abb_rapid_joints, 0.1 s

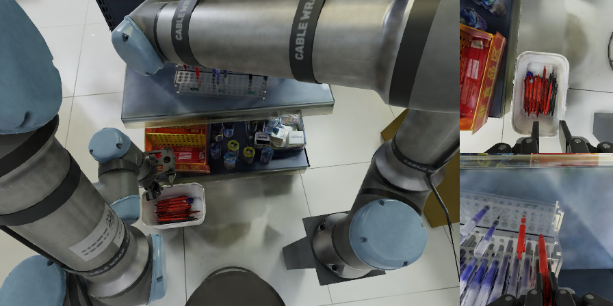R joints -41 -104 -99 -55 75 231, 554 32 746, 33 -1 -95, 6 100 1, 9. L joints -86 -107 -160 -1 85 90, 260 165 468, 3 -9 -100, -100 -7 -2, 24. Camera -21 -15 1250, 41 -6 -91, -15 -99 0
T_ROB_R: MoveAbsJ [-40.8,-104.0,-98.7,-55.1,75.2,230.9], vmax, fine, tool0;
T_ROB_R: g_MoveTo 9.5;
T_ROB_L: MoveAbsJ [-86.5,-107.3,-160.1,-1.2,85.0,89.5], vmax, fine, tool0;
T_ROB_L: g_MoveTo 23.7;

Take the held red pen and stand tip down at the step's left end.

T_ROB_R: MoveAbsJ [-40.8,-104.7,-99.5,-53.5,75.2,230.9], vmax, fine, tool0;
T_ROB_R: g_MoveTo 0.0;
T_ROB_L: MoveAbsJ [-86.5,-107.3,-160.1,-1.2,84.9,89.5], vmax, fine, tool0;
T_ROB_L: g_MoveTo 23.9;
